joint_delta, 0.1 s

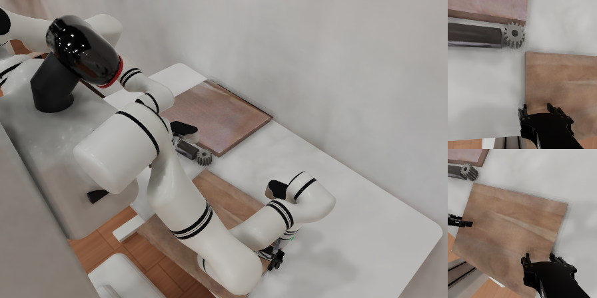R joints 9 102 -82 -78 42 98 -32, 223 -327 28, -9 20 -98, 40 -89 -22, 59. L joints -71 -111 160 80 -67 -55 -96, 208 -34 29, -4 -20 -98, 9 -98 20, 59. Camera -174 -562 894, 52 47 -71, 68 -73 1

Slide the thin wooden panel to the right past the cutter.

R493537479455501521524500 L545552513571509517503500
